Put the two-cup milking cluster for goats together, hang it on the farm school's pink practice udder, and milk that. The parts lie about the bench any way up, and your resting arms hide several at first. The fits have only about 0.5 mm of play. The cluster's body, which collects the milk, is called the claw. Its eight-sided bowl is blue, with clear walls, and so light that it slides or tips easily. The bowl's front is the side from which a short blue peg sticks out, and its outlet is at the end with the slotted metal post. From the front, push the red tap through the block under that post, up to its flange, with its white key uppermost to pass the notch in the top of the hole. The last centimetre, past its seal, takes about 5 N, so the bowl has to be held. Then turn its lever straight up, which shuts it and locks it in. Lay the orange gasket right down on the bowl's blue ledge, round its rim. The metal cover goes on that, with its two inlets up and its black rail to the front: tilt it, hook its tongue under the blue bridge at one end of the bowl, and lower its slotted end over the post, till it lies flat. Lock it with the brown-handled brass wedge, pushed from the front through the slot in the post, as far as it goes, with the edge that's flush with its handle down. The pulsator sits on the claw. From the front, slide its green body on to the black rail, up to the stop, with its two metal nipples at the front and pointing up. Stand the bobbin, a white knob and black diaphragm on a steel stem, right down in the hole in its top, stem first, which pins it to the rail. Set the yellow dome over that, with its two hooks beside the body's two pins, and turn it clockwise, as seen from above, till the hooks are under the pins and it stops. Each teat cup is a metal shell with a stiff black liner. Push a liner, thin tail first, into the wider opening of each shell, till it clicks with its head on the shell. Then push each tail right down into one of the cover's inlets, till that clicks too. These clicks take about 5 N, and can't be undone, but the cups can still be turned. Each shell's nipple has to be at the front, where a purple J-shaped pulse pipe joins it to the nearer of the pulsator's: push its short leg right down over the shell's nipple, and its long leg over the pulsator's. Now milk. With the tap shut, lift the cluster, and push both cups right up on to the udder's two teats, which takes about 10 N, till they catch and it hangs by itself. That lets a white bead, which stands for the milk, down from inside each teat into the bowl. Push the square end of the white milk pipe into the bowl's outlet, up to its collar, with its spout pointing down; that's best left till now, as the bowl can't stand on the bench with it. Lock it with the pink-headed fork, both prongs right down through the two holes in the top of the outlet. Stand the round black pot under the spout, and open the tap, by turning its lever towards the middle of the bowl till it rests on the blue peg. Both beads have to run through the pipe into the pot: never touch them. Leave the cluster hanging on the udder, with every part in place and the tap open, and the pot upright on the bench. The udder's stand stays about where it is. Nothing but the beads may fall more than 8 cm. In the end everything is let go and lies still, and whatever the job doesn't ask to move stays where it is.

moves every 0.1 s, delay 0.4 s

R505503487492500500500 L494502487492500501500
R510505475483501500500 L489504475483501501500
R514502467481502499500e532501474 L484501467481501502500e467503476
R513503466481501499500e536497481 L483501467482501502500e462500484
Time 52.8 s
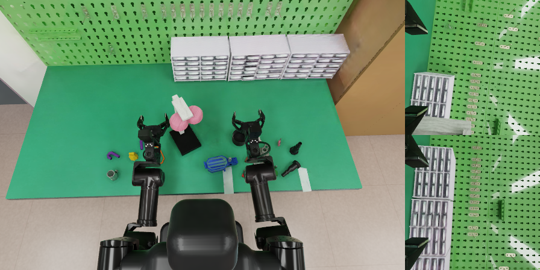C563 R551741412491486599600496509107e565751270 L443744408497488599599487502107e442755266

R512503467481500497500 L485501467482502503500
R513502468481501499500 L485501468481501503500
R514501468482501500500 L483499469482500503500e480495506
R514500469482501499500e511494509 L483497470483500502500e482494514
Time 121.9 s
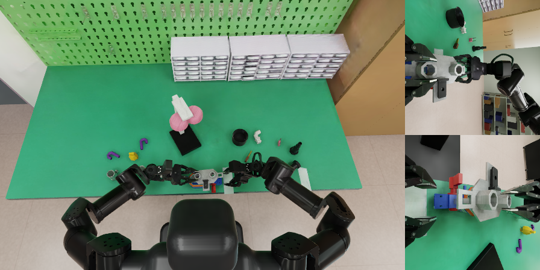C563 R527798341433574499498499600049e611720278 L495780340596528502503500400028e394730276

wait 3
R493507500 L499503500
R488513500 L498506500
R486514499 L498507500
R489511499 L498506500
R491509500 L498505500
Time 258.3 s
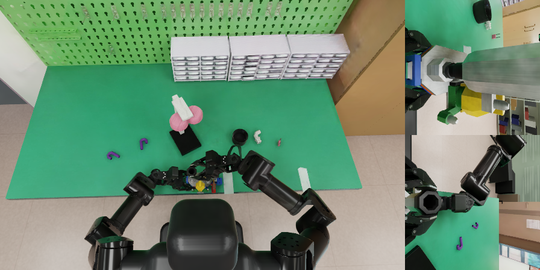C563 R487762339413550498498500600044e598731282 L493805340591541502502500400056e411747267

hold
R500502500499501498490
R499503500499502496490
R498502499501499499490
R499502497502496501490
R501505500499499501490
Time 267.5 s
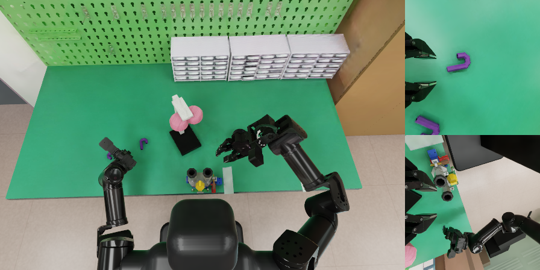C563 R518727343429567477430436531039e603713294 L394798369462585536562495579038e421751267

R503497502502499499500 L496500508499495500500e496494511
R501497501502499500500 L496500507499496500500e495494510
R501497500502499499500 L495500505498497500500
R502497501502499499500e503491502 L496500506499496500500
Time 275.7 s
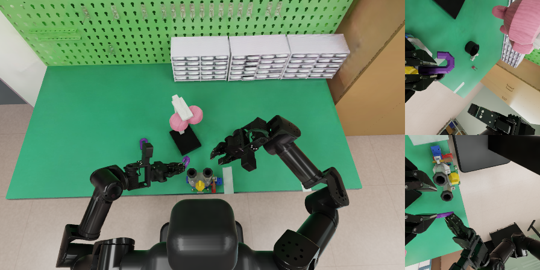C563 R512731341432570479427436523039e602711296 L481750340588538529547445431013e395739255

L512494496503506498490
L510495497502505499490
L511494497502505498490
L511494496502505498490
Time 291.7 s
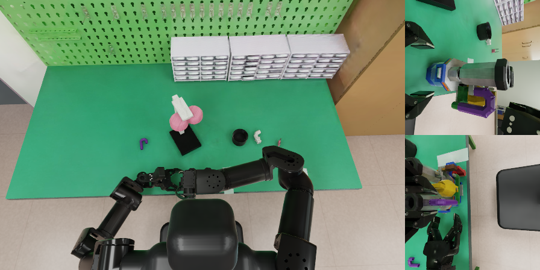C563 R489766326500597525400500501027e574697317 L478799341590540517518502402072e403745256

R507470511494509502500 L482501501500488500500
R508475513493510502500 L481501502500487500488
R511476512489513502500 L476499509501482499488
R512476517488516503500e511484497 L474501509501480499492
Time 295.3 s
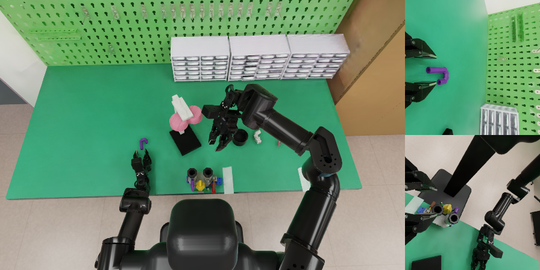C563 R512723351463577448448529580037e587674314 L418803382479526594598500521039e422754251

hold
L498502507
L498503513
L499502515
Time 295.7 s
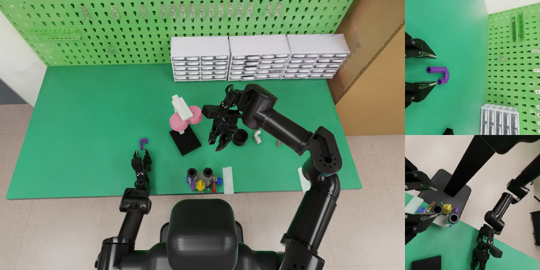C563 R512723351463577448448529580037e587673314 L418803382479526594598500521039e423754251

L500502513
L499502510
L499502508e496497512
L500502507e495496511
L499502507
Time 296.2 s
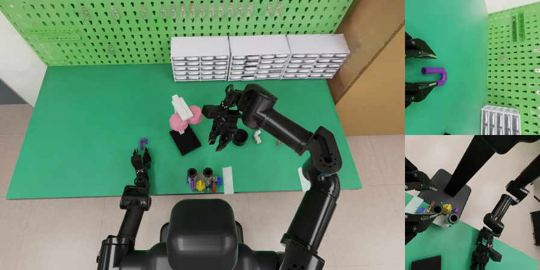C563 R512723351463577448448529580037e587673314 L416805386479526594598500522039e423754255

L499501508
L500501506
L502500503500499500467
L502501500500499500467
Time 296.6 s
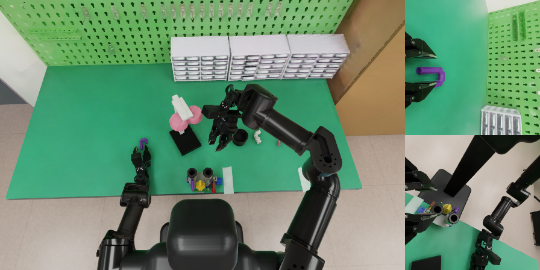C563 R512723351463577448448529580037e587673314 L416806389479526594598500521039e423753260

L502501500500500499478
L501500500500500499492
L501500500500500500493
L500501500500500500493
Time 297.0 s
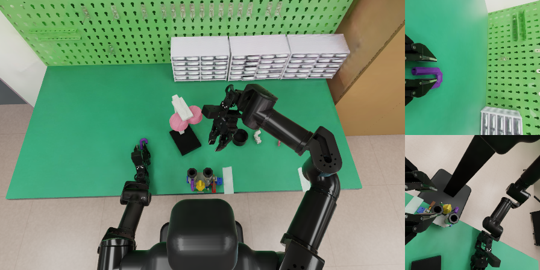C563 R512723351462577448448529580037e587673314 L415806391478526594598501522021e423753262

hold
hold
hold
hold
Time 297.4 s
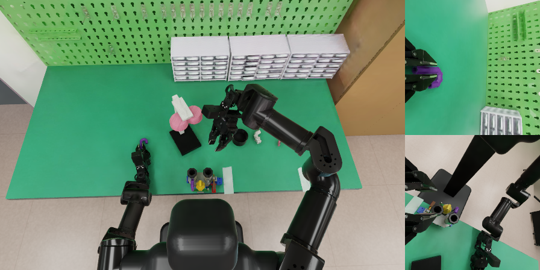C563 R512723351462577448448529580037e587673314 L416806391479526594598500522014e423753262

R494511492 L501485499
R488523484 L502470498500501501490
R489526480 L501465498
R496515489 L511474491503503506490
R500505496 L521478484504506511490
R501501499 L524484482502507511490
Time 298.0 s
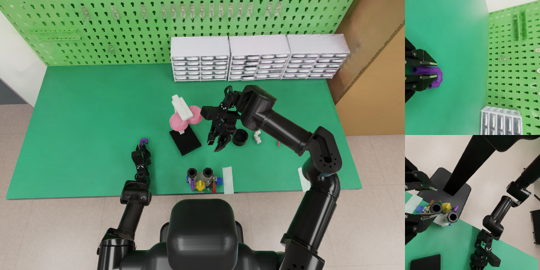C563 R509725350462577449448528581037e587674314 L416803391479527594598500522014e422753260

L524485481503507511490
L526483481504507512490
L525486481503506511490
Re500494499 L525484482504506510490
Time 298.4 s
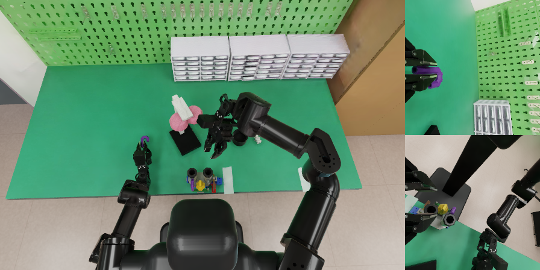C563 R507730346463577448448528580037e587676314 L421792387481521596598510517014e417752253

Re500493500 L526483481505507511490
R502499501 L525485481504507511490
L525485481505507510490
L527483480506507510490
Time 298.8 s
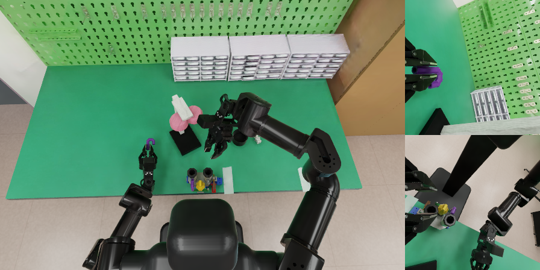C563 R507730346462577448448529580037e588676314 L431785381487514598596525510014e413751248

L526484480506506510490
L526483481506506509490
L527483480507507509490
L528483480507507509490
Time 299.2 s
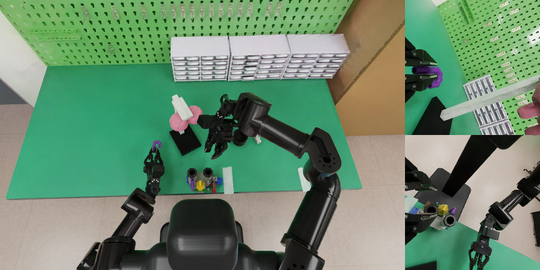C563 R508730346463577448448529580037e588675314 L441778374494505600592540503014e409749244

L528483480507506508490
L527482480508506508490
L527482479508506508490
L517490486504504505490
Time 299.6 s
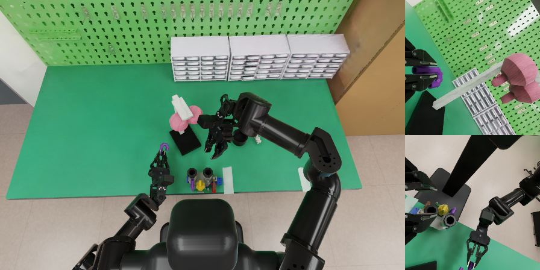C563 R508730346463577448448529580037e588674314 L452771366503495600585553500014e406748241

L518489486505504504490
Re499494500 L523485483508505506490
Re498494500 L528482480509506506490
L518489486505504504490
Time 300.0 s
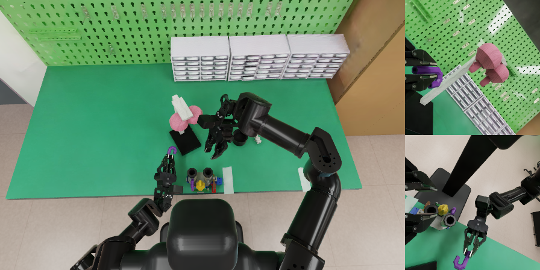C563 R508730346463577448448529580037e588674314 L462764359512486598578562499014e405747239

L517488487506504503490
L523484483509505504490
L528481480510506504490
L518486487506504503490
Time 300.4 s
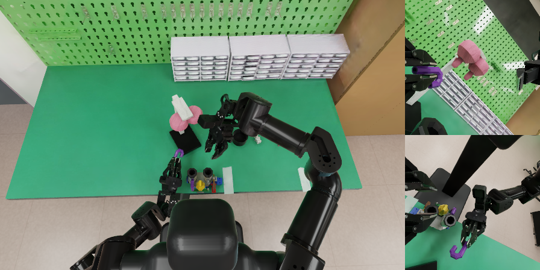C563 R508730346462577448448529580037e587673314 L471758353519478595573568501014e404746239

L518486487506504502490
L523483483509505503490
L526482481510506503490
L519486487507504501490
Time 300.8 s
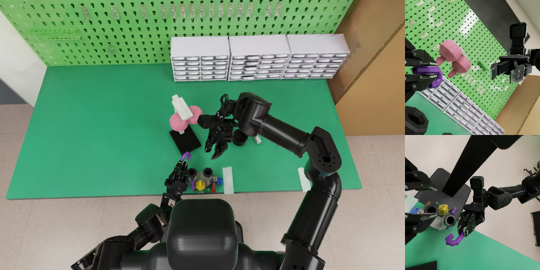C563 R508730346463577448448529580037e587673314 L479752347527469591569572504014e404746239

L515488489506503500490
L515488489506503501490
L514489490505503501490
L511491492504502500490
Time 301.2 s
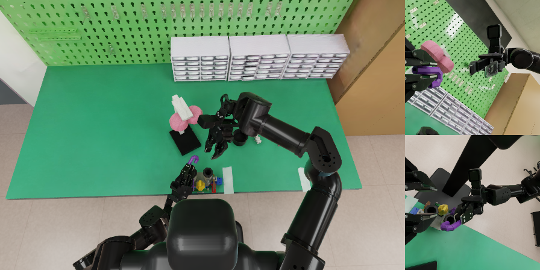C563 R508730346463577448448529580037e587673314 L488747341534460585566575508014e405747240

L509493494504501500490
L507494495503501500490
L506495496502501500490
Re498495500 L506495495503502501490
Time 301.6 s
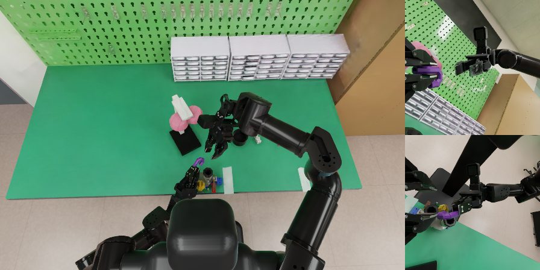C563 R508730346463577448448529580037e587673314 L493743338538455581565575512014e406748240

Re498494500 L506494495503502500490
L506495496
L504497497502501500490
L502498498
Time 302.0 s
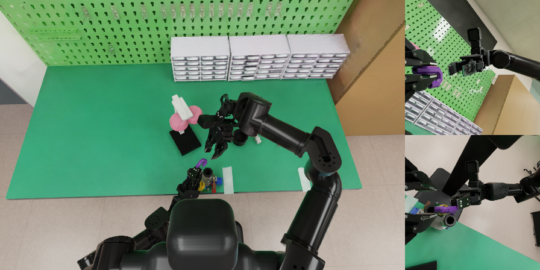C563 R508730346462577448448529580037e587673314 L496741336539452579565575514014e407748241

hold
hold
hold
hold
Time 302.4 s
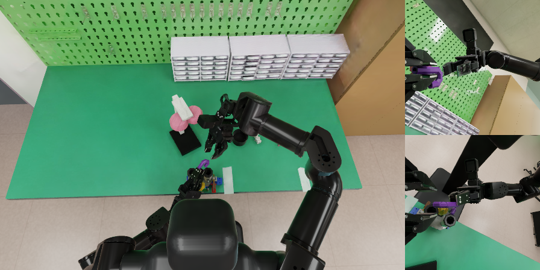C563 R508730346462577448448529580037e587671314 L498740335541450577565575514014e408749241

hold
hold
R497507497
R494512495
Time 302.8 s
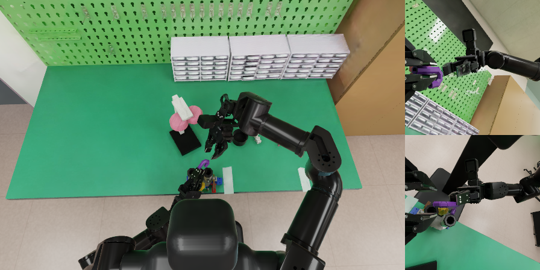C563 R508730346463577448448529580037e587671314 L498739335541450576565575515014e408749241

R494514492
R495512493
R497510494
R497508494
R497508494
R497508494
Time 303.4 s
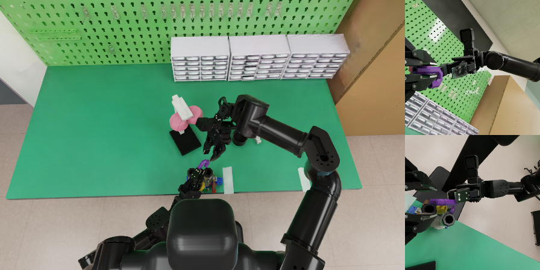C563 R506734345462577449448528581037e587672314 L498739334541450576565575515014e408748241

R498508494
R498506495
R499504497499501500468
R500502498499501500468
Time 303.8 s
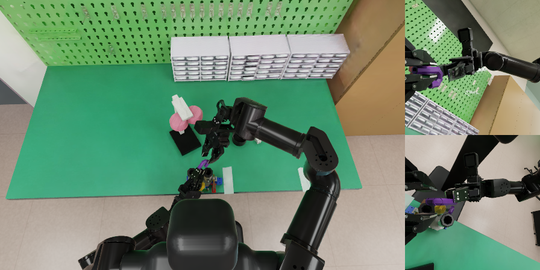C563 R505736343462577449448528581037e586673314 L498739334541450576565575515014e408748241

R500501498500500500477
R501501499500500500492
R501501499500500500492
R500501499500500500492
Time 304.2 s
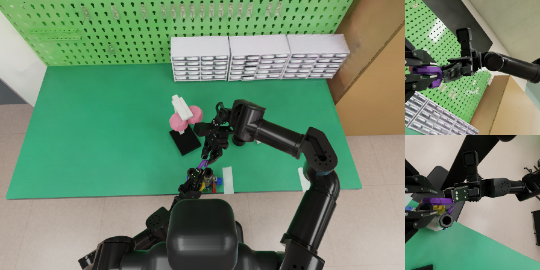C563 R504738342462577449449528581021e586674314 L498739334541450576565575515014e408748241

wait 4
L500499500500500500515
L500499500500500500515
L500499500500500500513
hold
hold
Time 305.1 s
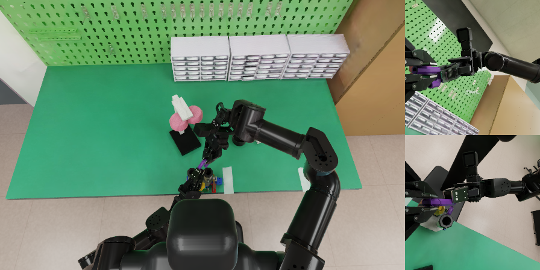C563 R504738342462577449449528581014e587674314 L498740334541450576564575515014e408748241

hold
hold
L493509489
L487516478
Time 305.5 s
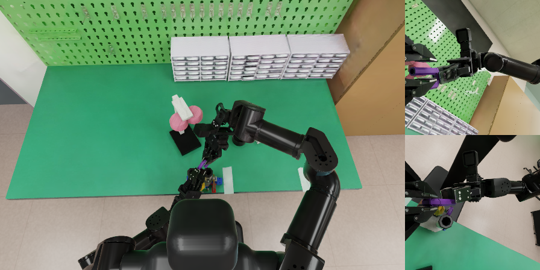C563 R504738341462577449449529581014e587674314 L498739334541450576565575515028e407748241

L489517479
L489519488492504502500
L486522494487508502500
L484522499485510502500
L485520503484510503500
R504510491503492498490 L484517505484511503500
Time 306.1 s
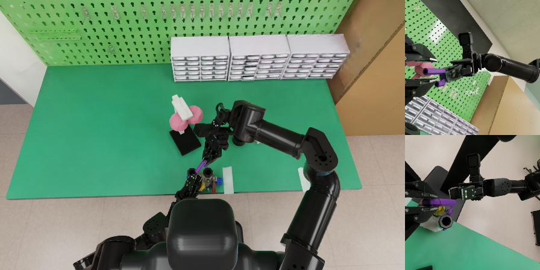C563 R504738342462577449449529581014e587674314 L494744328542451577565575513028e403745238

R508521483507485495490 L484516505485511502500
R508525477508482495490 L482515507485511503518
R507522477509482495490 L482516507485510503518
R507519479509483496490 L481516507485510503512
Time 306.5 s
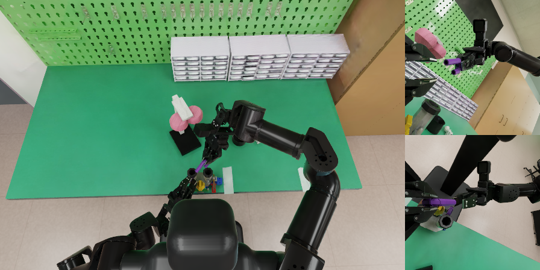C563 R504739341463578449447528580014e587674314 L488753328554471579563577486028e393738239

R506517480509483496490 L481516507484511503500
R505515482510483496490 L481516508485510503518
R504513483510482497490 L481516509485510503518
R503510484510482498490 L483517508485510503513
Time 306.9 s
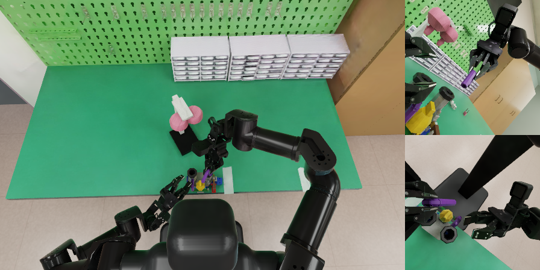C563 R508748334481586453431523569014e587674314 L482760330567490574557571458043e384729243

R503509485511483498490 L483516509485510503500
R501507486512484498490 L485517508485510502516
R500506488512484499490e500496499 L487518509485510502516
R498504490513484499490e499496500 L490520509485510503511
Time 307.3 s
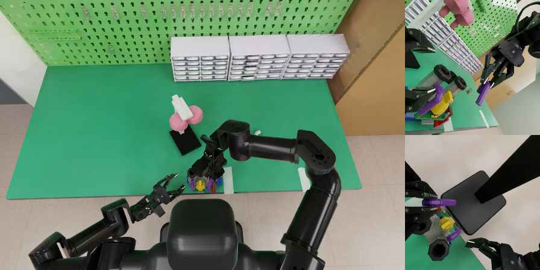C563 R511754328496593463417517553014e586672314 L476767332578509562546559434061e379722247

R496504490513485500490 L492519509485510502500
R495503492513485500490 L499522509485510502500
R495504494514485500490 L505526510485510502500
R495507496513488501490 L515526509486508502500
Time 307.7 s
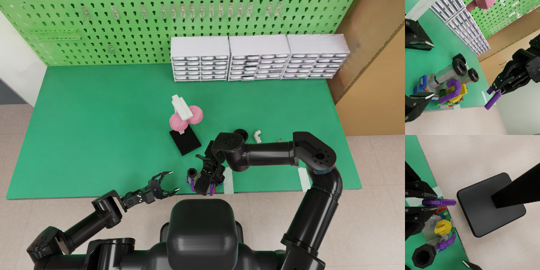C563 R512758324505598481407511535014e586669314 L470775334586525545532543415076e379721252

R495509497511490501490 L520525509488507502500
R496509498509492500490 L521521507490506500500
R496509498508493500490 L518517507492504500500
R496508499506495501490 L515515505494504501500
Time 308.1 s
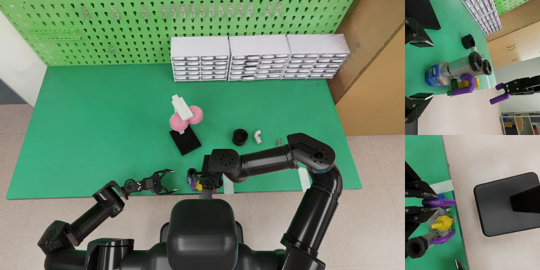C563 R510759323506600503402505518014e584667314 L471786336590536524517522404078e384726258

R497507498504496501490 L513511503496503500500
R498506499503497501490 L510509503497502500500
R498506498503497500490 L508509501497502501500
R498505498502498500490 L507507502497502501500
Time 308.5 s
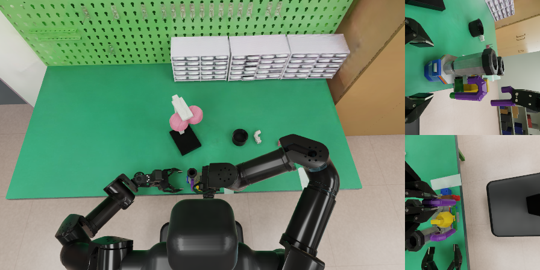C563 R508763323504598517400502508014e582666315 L478794338591539511508509401078e392734265

R498504497501498500490 L506506502
R498504498501498501490 L505505502498501500500
R498504497502498501490 L505505500498501500500
R499505497 L506505501498501500500
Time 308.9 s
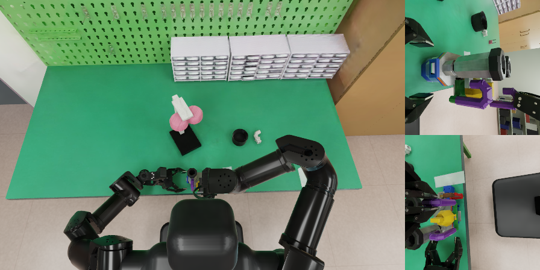C563 R507765324502597523400501505014e580666315 L482798339591540506505504400078e396736269

R499504496500498500490 L504504501
R499502498 L502501501
R499501498
R499501498
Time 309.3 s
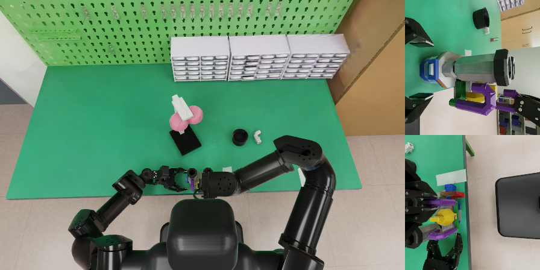C563 R507766324501597526400500503014e579666316 L484800339591541503503501400078e399738270

hold
hold
R500501502 L509504500
R500502505 L515507500
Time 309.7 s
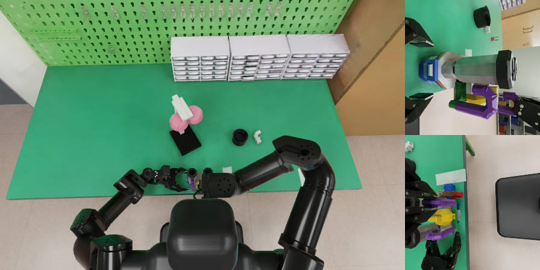C563 R507766324501596526400501501014e579667316 L485801340591541502503500400078e400739271

R500503506 L517508499499500501500
R500503506 L513507500
R500502505 L511504501
R500502504 L509504501
R500502503 L507504501
R501502502 L506503500
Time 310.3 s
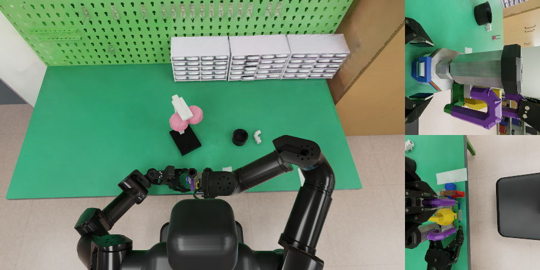C563 R507767325501597526400500501014e579667316 L490803340591541502503499400078e403740272

R501502504 L503502500500499500465
R500502506 L501501500500499500465
R500502507 L500501500500500500475
R500502503 L500501500500500500488
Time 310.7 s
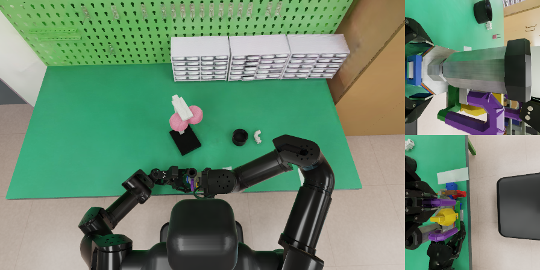C563 R506768327501597526400500501014e579667316 L493805340591541502502499400078e405741273

L500501500500500500488
L500501500500500500488
hold
hold
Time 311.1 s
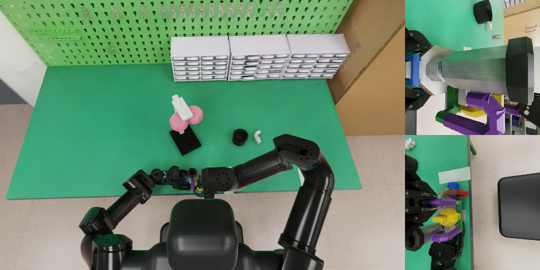C563 R506768329501596526400500501014e579667316 L494805340591541503503500400056e406741273

R500503501499499501490
R500505501499498502490
R502506502
R502505501
R501505501
R500505501
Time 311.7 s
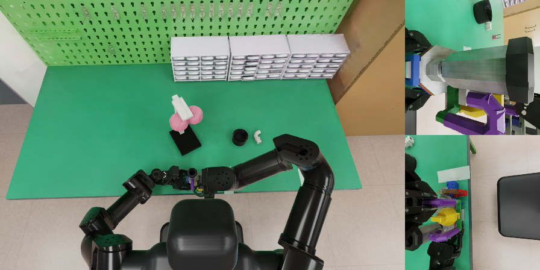C563 R506769329499597525400499499014e579668316 L494805340591541503503500400056e406741273

R500503500
hold
hold
hold
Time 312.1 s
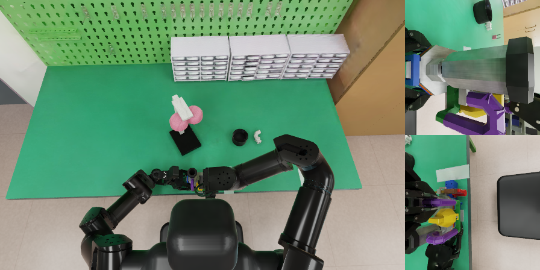C563 R507771329498597525400499499014e579669316 L494805340591541503503500400056e406741273

R500502500
R500505500
R500506500
R500506500
R500504500
R500503500
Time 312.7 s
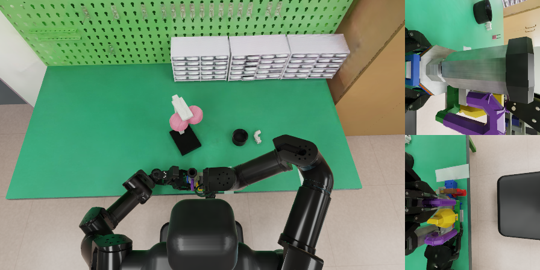C563 R507772329498597525400499499014e579669316 L494805340591541503503500400056e406741273

R500503500
R500503500
R501503500
R501503500
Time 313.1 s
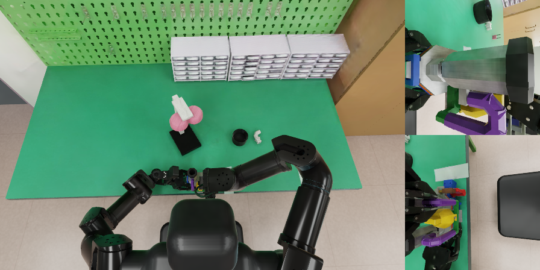C563 R506773330499597525400499499014e578670317 L494805340591541503503500400056e406741273

R501503500
R501503500
R501503500
R501503500
R501503500
R501503500
R501503500
R501503500500500500515
R501503500500500500515
R501502499500501499512
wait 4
R500485496
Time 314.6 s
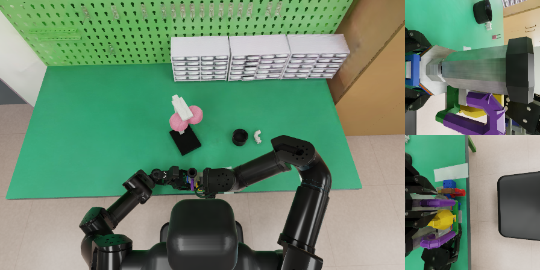C563 R507774330499597526400499499027e578670317 L494805340591541503503500400056e406741273

R501470493
R500471496
R511480509504498502500
R523487518507497501500
R530488523508498501500
R529493523507498501500
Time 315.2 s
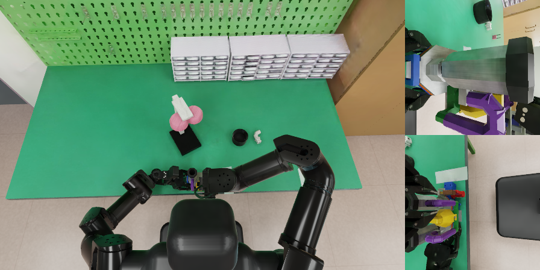C563 R507768327500597525400500500027e580667316 L494805340591541503503500400056e406741273

R531497525508498501500
R526499521506498500500
R527501521506499500500
R528502525508498501500e523504485
